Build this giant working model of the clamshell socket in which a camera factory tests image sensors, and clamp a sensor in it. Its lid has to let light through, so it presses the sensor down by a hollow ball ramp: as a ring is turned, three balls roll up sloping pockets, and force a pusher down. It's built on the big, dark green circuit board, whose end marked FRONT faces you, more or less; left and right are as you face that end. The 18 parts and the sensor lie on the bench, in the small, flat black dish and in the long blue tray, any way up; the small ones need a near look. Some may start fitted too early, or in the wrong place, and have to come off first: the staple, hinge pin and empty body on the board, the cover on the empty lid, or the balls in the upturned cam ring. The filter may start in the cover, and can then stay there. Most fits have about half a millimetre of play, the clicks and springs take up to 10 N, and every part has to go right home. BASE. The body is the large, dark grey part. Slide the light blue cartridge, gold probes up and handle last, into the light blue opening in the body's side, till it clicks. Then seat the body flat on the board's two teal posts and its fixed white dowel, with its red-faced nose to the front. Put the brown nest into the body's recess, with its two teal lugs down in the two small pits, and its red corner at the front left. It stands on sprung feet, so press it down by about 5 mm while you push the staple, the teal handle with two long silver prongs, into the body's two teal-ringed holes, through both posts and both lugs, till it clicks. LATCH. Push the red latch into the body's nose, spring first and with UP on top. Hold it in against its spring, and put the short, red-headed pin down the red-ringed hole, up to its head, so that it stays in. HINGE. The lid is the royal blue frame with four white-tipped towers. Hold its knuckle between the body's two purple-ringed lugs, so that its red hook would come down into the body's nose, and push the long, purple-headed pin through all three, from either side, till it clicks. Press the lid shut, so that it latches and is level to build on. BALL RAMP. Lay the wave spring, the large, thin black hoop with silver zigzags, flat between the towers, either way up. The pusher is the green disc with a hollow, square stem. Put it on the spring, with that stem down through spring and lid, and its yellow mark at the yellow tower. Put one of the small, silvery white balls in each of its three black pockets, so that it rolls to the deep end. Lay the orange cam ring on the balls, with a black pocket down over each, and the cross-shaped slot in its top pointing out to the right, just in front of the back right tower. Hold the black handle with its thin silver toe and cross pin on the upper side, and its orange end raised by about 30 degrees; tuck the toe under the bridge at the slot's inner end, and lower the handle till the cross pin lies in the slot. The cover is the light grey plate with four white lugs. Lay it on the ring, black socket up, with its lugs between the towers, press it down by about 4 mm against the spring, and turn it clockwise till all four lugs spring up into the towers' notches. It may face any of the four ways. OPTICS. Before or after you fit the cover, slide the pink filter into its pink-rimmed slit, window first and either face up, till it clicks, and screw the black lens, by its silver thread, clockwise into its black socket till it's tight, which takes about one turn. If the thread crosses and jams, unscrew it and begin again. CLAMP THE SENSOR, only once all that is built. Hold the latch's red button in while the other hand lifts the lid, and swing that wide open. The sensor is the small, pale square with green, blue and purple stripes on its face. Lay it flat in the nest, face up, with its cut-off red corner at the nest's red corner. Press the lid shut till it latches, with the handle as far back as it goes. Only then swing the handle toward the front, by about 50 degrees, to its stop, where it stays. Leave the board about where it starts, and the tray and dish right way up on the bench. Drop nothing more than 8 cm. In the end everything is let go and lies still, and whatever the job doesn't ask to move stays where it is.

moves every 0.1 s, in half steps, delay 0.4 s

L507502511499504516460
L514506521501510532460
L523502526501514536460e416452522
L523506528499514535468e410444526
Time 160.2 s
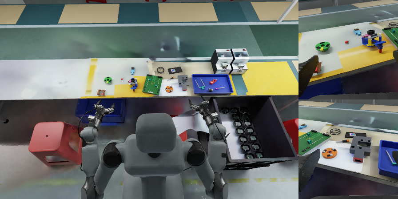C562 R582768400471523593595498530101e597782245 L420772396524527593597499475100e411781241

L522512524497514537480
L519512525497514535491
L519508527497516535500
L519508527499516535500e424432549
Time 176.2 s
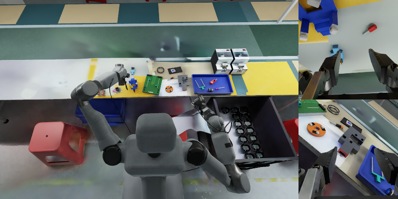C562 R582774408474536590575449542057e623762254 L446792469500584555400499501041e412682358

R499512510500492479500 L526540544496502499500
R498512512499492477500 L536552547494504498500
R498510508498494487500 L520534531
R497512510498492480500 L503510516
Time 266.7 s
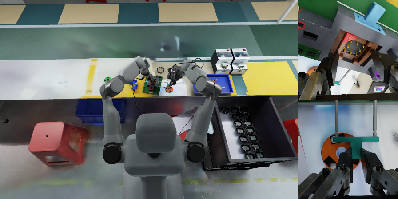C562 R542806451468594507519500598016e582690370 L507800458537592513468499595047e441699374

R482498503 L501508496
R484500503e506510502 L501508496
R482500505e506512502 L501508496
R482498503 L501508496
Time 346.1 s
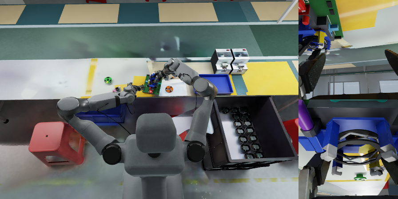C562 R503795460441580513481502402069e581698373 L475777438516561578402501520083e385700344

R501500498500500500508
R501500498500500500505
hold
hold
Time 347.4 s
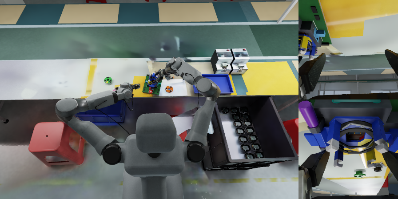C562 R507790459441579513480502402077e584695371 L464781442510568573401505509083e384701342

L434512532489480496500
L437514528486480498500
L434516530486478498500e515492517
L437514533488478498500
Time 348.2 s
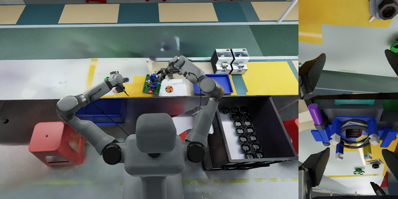C562 R510785457441579513480502402077e587692368 L438787452496582557403509480083e385700344

L432518529487478500500
L435518528489478501500
L457512518496486501500
L466510515496488501500
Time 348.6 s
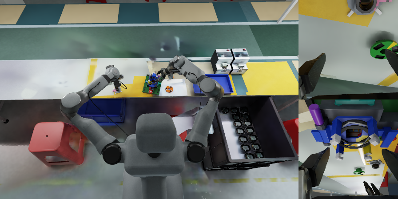C562 R510785457441579513480502402077e587692368 L425790457488587547407507464083e389700348

L469512513494488500500
L468510515496490501500
L472510510496490501500
L477508507497492501500
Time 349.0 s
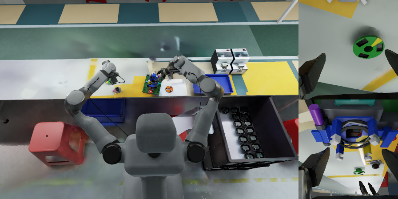C562 R510785457441579513480502402077e587692368 L415793462483590540412504453083e393702352

L483506507497494501500
L486506506
L487506507498496499500
L486508506498494499500
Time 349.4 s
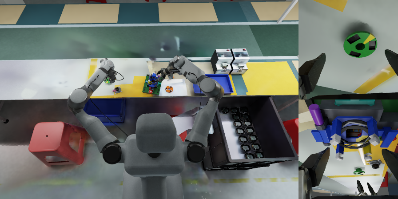C562 R510785457441579513480502402077e587692368 L409795464480591536415502447083e395703355

L486508504498494499500e513496511
L493504502e510494507
L495498503
L499496504
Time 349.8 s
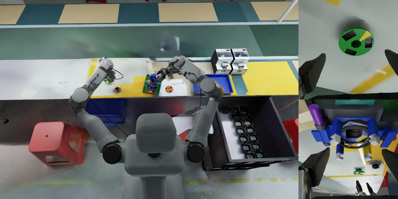C562 R510785457441579513480502402077e587692368 L406795465478592534417501444083e397704356

L501498503
hold
hold
hold
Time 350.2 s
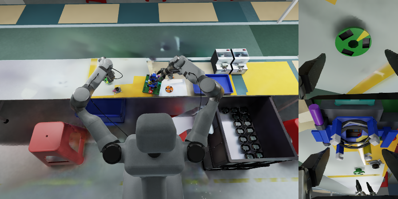C562 R510785457441579513480502402077e587692368 L405796465478592532418501443083e398704358

hold
L497520503498500499500
L494536505
L494536500496500501500
L494530500
L496524507
L494524505
L493522502
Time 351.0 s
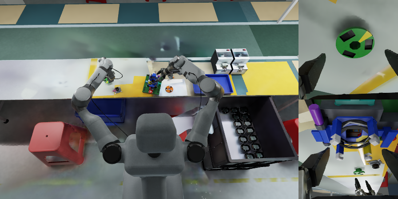C562 R510785457441579513480502402077e587692368 L404801466478592531418500443083e400705359

L495518503
L496518501
L497518501
L496518501
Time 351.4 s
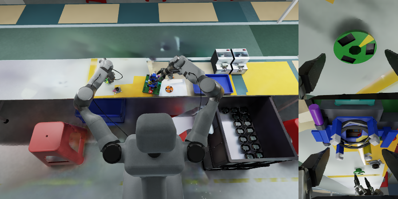C562 R510785457441579513480502402077e587692368 L403804468478592531418500443083e401707360

L497512501
L498508499
L501504498
L499504497
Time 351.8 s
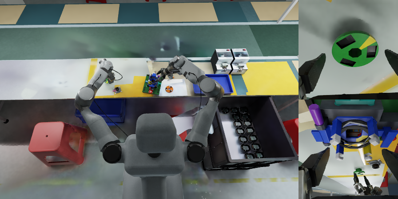C562 R510785457441579513480502402077e587692368 L403806468478592531418500443083e402709361

L499504497
L501504498
hold
hold
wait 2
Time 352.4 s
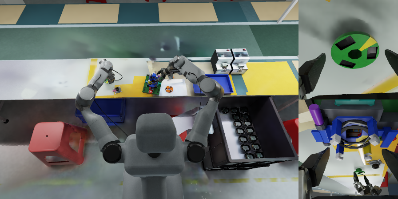C562 R510785457441579513480502402077e587692368 L402807469478592531418500443083e402709362

L500500500500500500471
L500500500500500500471
L500500500500500500480
L500500500500500500485
L500500500500500500485
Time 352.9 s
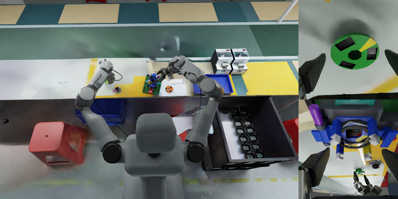C562 R510785457441579513480502402077e587692368 L402808469478592531418500443079e402710362

L500500500500500500485
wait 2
R521492494 L503470499
R542486488 L506440500500502500490
R552482489 L509420505503504499490
R548482486 L522426503501510498490
R547482483 L538434499500514500490
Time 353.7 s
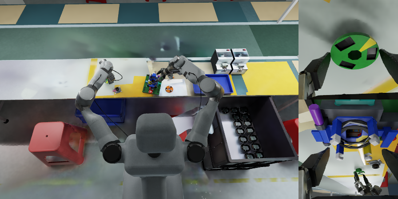C562 R511785457441580513481502402077e588692368 L403807468478593531418499443070e402709361

R548482486 L546438500500516500490
R548482486 L557444499501516498490
R547482483 L561450500501514498490
R549482484 L568454498498516499490e520462502
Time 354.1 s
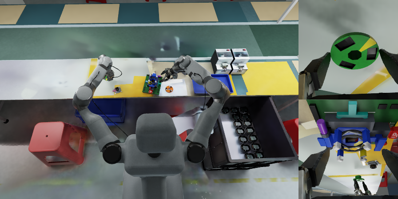C562 R522781454441580513480502402077e595689363 L407793468480593531415499448070e401702359

R528490490 L570460499500514500490e522462503
R507496498 L566464498502514501490
L567470494500514500490
L541480496500508500490
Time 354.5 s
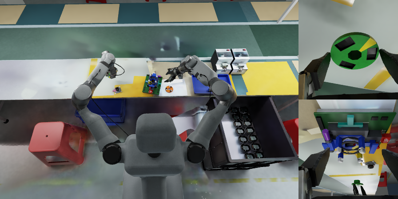C562 R531778451441580513480502402077e600687359 L417784467484593532410499456070e402698359

L546482500500508500490
L558482497500510500490
L576476497501514498490
L547482498502508501490
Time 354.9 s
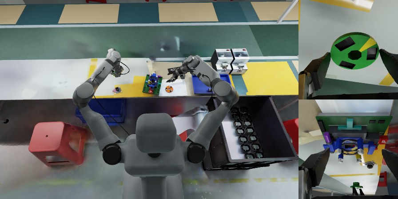C562 R533777451441580513480502402077e602686358 L430779466487593533406499465070e406692359

L545486497502506501490e520480504
L560488496500510500490
L575484496500512500490
L543490497500506500490
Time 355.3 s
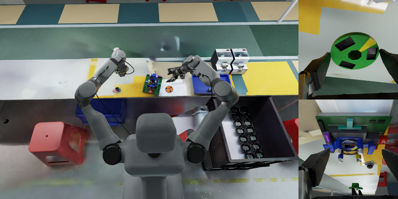C562 R533777451441580513480502402077e602686358 L441776465490594534404500472070e410690361

L543490497502508501490
L558490497502510501490
L581490496501512498490
L551492499501508498490
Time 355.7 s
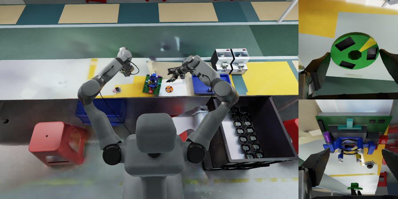C562 R533777451441580513480502402077e602686358 L452774464492594534403499478070e414688362

L544494499502508501490
L558496497502510501490
L580496494501512498490
L547498496500508500490
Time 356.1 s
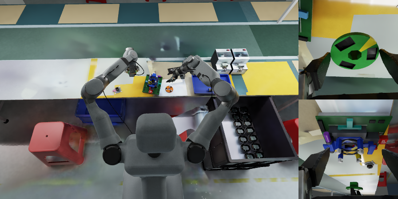C562 R533777451441580513480502402077e602686358 L463773463494594535401500484070e419687364

L545502497502508501490
L557504499502510501490
L578506493501514498490
L547502496501508498490
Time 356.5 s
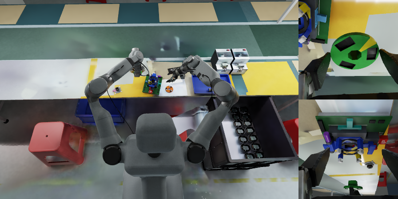C562 R533777451441580513480502402077e602686358 L475772463496593536400499491070e424686366

L540504498500508500490
L557510499502512501490
L577514495502516501490
L567520494502518501490
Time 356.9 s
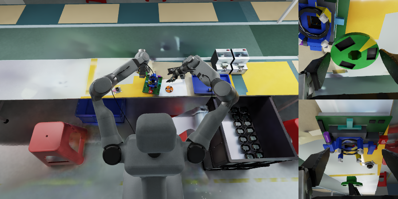C562 R533777451441580513480502402077e602686358 L486774462499593537400500499070e429687368

L551522497503516499490
L539522495501514498490e507524511
L533518494500512500490e507522511
L531514495500508500490
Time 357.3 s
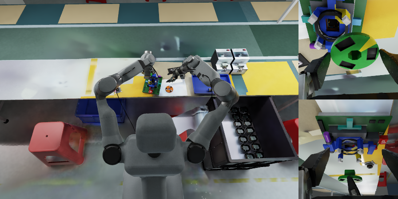C562 R533777451441580513480502402077e602686358 L498776461502593538400499508070e435688370

L521508498500506500490
L508508500
L501512503
L499514502
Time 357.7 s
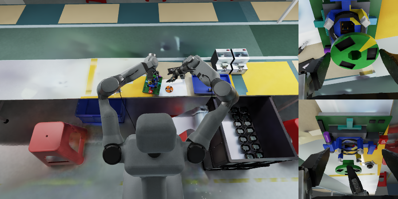C562 R533777451441580513480502402077e602686358 L505780460506592538402499518070e437692371

L499514502
L499514502
L500514500
L500508500
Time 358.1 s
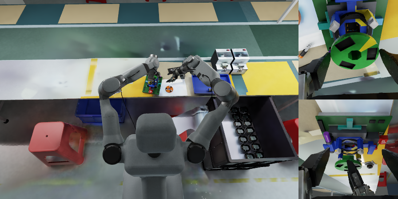C562 R533777451441580513480502402077e602686358 L507782460506592538402499520070e438693372

hold
hold
hold
hold
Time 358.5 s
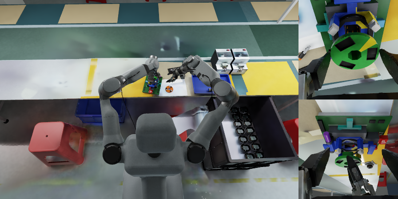C562 R533777451441580513480502402077e602686358 L507785460506592538402499520070e438695373

L499504497
L497508495496500499490
L497506495
L496500501
L496498501
L495498503
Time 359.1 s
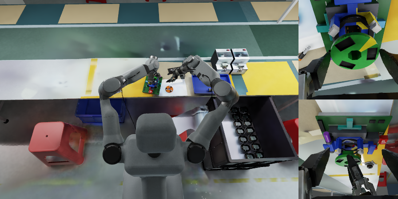C562 R533777451441580513480502402077e602686358 L507786460507592538402499520070e438695373

L495498503
hold
hold
hold
